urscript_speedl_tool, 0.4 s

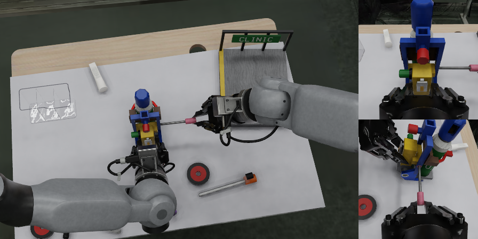R 40 1182 438, -51 84 16, -11 -25 96, 14. L -80 1201 393, -8 71 70, 99 0 12, 33. Camera 1270, 0 94 35, 100 0 0

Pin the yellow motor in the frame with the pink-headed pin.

speedl(in_tool([0.023, -0.002, 0.013, 0.00, 0.00, 0.00]), a=5) # right
rq_move(255) # right
speedl(in_tool([-0.001, -0.002, 0.001, 0.00, 0.00, 0.00]), a=5) # left
rq_move(255) # left
